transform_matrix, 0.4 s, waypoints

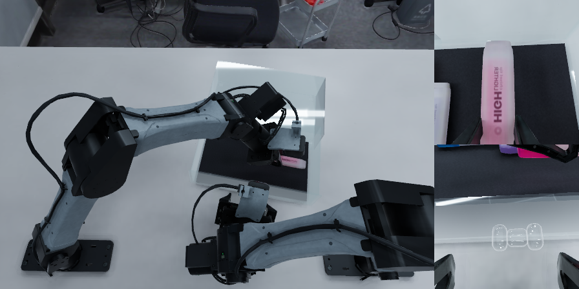R 119 -66 60, 79 -12 -60, -19 -98 -5, 79. L 232 -152 66, -10 -61 -78, -98 19 -2, 24. Camera -80 3 712, 48 0 -88, 1 -100 1
right matrix: 0.585 -0.186 0.789 0.119 -0.148 -0.982 -0.121 -0.066 0.797 -0.046 -0.602 0.060; gripper: 0.079
left matrix: -0.157 -0.982 -0.103 0.232 -0.769 0.186 -0.611 -0.152 0.619 -0.017 -0.785 0.066; gripper: 0.024

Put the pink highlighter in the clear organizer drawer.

right matrix: 0.612 -0.186 0.768 0.116 -0.101 -0.982 -0.158 -0.072 0.784 0.019 -0.620 0.044; gripper: 0.080
left matrix: -0.143 -0.983 -0.113 0.226 -0.791 0.182 -0.584 -0.145 0.595 0.006 -0.804 0.022; gripper: 0.042
